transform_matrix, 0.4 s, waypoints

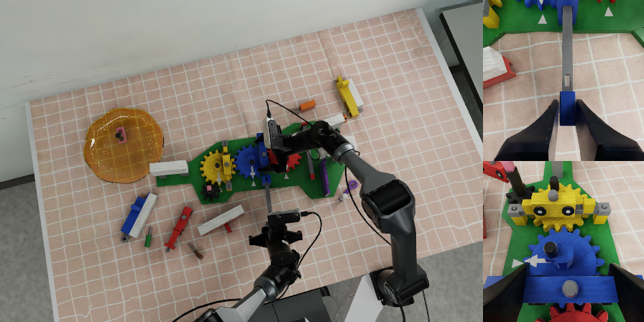R 455 -46 53, 12 71 -69, 98 -17 -1, 83. L 243 -19 47, 50 -9 -86, -18 -98 0, 17. Camera 167 97 1180, 25 -7 -97, -27 -96 0
right matrix: 0.125 0.985 0.121 0.455 0.679 -0.173 0.713 -0.046 0.723 -0.007 -0.690 0.053; gripper: 0.083
left matrix: 0.849 -0.176 0.498 0.243 -0.154 -0.984 -0.086 -0.019 0.505 -0.004 -0.863 0.047; gripper: 0.017

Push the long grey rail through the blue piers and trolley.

right matrix: 0.119 0.987 0.111 0.455 0.681 -0.163 0.714 -0.046 0.723 -0.009 -0.691 0.053; gripper: 0.080
left matrix: 0.851 -0.170 0.497 0.256 -0.144 -0.985 -0.090 -0.020 0.506 0.005 -0.863 0.047; gripper: 0.000
